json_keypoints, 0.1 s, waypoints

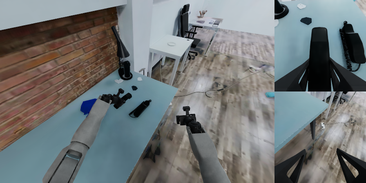R 591 -303 57, 77 -9 -63, 0 -99 15, 89. L 738 194 75, 51 -47 -72, -68 -73 0, 48. Base. Camera 157 61 802, 69 0 -72, 0 -100 -1
{"right": {"points": [498.9, -292.4, 133.0, 590.8, -249.4, 48.8, 591.1, -357.4, 64.8]}, "left": {"points": [676.3, 250.2, 160.6, 714.7, 168.5, 74.5, 761.0, 218.5, 74.8]}, "base": [0.0, 0.0, 0.000]}

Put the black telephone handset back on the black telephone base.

{"left": {"points": [666.7, 229.1, 164.5, 719.3, 162.5, 78.7, 736.3, 180.6, 78.6]}, "base": [-0.3, 0.0, 0.000]}
